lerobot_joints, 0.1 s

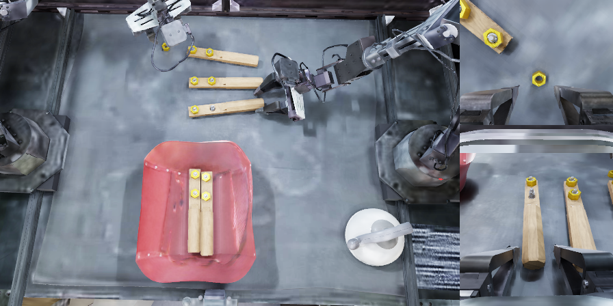R joints -42 19 50 119 47 -158, 149 -90 22, -10 85 -52, 99 11 -1, 40. L joints 45 25 3 -1 62 102, 316 157 45, -1 0 -100, -54 84 1, 41. Camera -246 -27 831, 30 1 -95, 3 -100 0
{"right_j1.pos": -42.3, "right_j2.pos": 18.9, "right_j3.pos": 50.2, "right_j4.pos": 118.6, "right_j5.pos": 46.6, "right_j6.pos": -158.0, "right_grip.pos": 64, "left_j1.pos": 45.2, "left_j2.pos": 24.9, "left_j3.pos": 3.3, "left_j4.pos": -0.7, "left_j5.pos": 61.6, "left_j6.pos": 101.8, "left_grip.pos": 66}

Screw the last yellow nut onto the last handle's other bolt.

{"right_j1.pos": -42.1, "right_j2.pos": 18.8, "right_j3.pos": 50.7, "right_j4.pos": 118.5, "right_j5.pos": 46.8, "right_j6.pos": -158.3, "right_grip.pos": 63, "left_j1.pos": 45.2, "left_j2.pos": 26.5, "left_j3.pos": 6.2, "left_j4.pos": -0.7, "left_j5.pos": 57.1, "left_j6.pos": 101.9, "left_grip.pos": 67}
